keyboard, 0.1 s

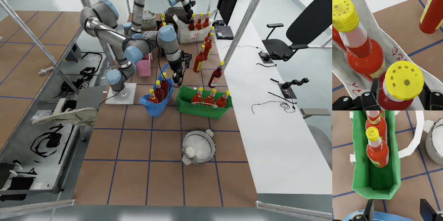R 97 635 595, 29 95 -8, -26 0 -97, 66. L 306 782 1650, 51 83 -25, -44 0 -90, 54. Camera 1007, 1 86 50, 100 -1 0

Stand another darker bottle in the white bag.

L> d3 r7 s1 z12
